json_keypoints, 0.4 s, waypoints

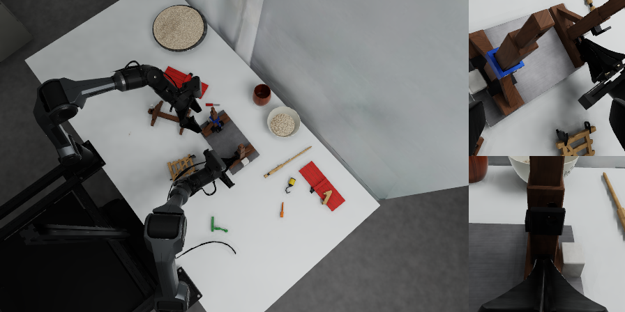R 428 -66 49, 91 -5 -41, -5 -100 0, 0. L 411 108 150, 20 -61 -77, -50 -74 45, 99. Camera 259 -277 1132, 16 20 -97, 77 -64 0
{"right": {"points": [318.4, -60.2, 98.3, 428.1, -55.8, 48.8, 427.1, -75.8, 48.8]}, "left": {"points": [386.9, 181.1, 242.6, 381.1, 64.3, 177.2, 440.3, 152.4, 123.1]}}

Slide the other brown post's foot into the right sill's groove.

{"right": {"points": [308.8, -58.7, 102.1, 417.8, -53.8, 51.3, 416.9, -73.8, 51.3]}, "left": {"points": [378.1, 171.5, 255.5, 375.2, 49.5, 199.8, 426.0, 136.6, 135.2]}}
